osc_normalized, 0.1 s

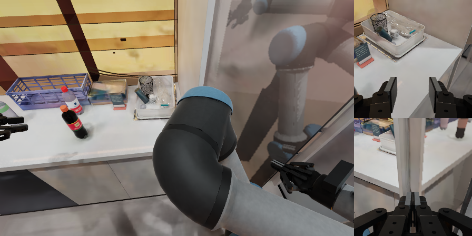R 204 -405 581, 80 43 -41, 48 -88 0, 1. L 385 389 683, 53 -67 -52, -79 -62 0, 35. Camera -8 -58 1094, 66 -8 -75, -12 -99 0

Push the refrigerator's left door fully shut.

[-0.002, -0.002, 0.000, -0.001, 0.006, 0.010, 1.00, 0.000, 0.000, 0.000, 0.000, 0.000, 0.000, 0.16]
